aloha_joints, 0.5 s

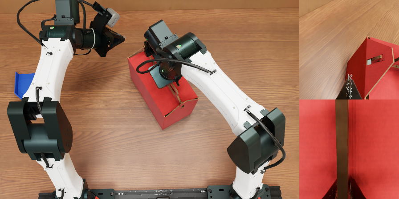R joints 34 113 107 -71 1 5, 358 -18 183, 19 10 -98, 47 -88 0, 5. L joints -1 116 100 -44 49 33, 480 115 214, 32 -76 -56, -80 -54 28, 0. Camera 29 36 910, 33 -1 -94, -3 -100 0
[-0.022, 2.030, 1.751, -0.764, 0.854, 0.575, 0.00, 0.586, 1.976, 1.866, -1.243, 0.015, 0.083, 0.06]

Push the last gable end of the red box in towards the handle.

[-0.057, 1.490, 1.117, -0.580, 0.756, 0.594, 0.00, 0.586, 1.976, 1.866, -1.243, 0.015, 0.083, 0.00]
